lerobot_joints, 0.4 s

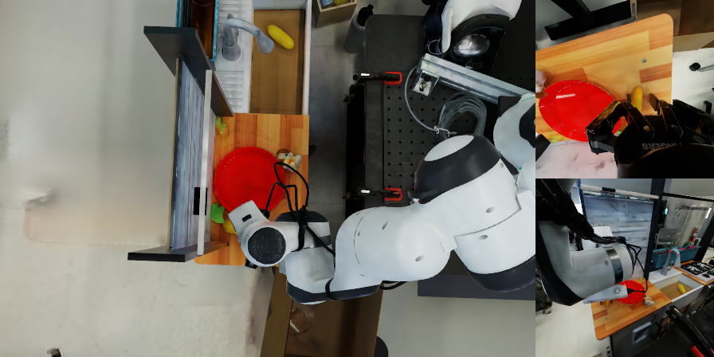R joints 40 66 -13 -96 27 163 19, 576 265 19, 10 -1 -100, 16 99 0, 45. Camera 547 225 1275, 1 -9 -100, -100 -7 0
{"j1.pos": 40.2, "j2.pos": 65.6, "j3.pos": -13.2, "j4.pos": -95.6, "j5.pos": 26.9, "j6.pos": 163.0, "j7.pos": 19.4, "grip.pos": 52}

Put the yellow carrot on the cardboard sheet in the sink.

{"j1.pos": 40.2, "j2.pos": 66.0, "j3.pos": -13.3, "j4.pos": -94.7, "j5.pos": 27.0, "j6.pos": 162.2, "j7.pos": 19.8, "grip.pos": 5}
